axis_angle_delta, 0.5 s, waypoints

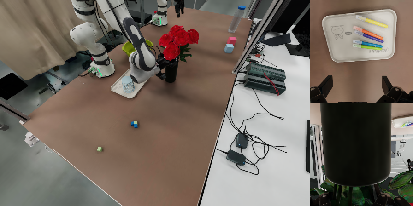R 539 -332 224, 32 95 0, -95 32 2, 66. L 358 198 267, 26 0 -97, -1 100 0, 88. Camera 820 -1090 765, -30 50 -81, 87 49 -2

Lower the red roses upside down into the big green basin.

right position: 1.8 -3.7 23.1; rotation: -0.39 -0.70 0.60 0.4; gripper: 2.5
left rotation: 0.27 -0.96 -0.07 0.1; gripper: 8.9
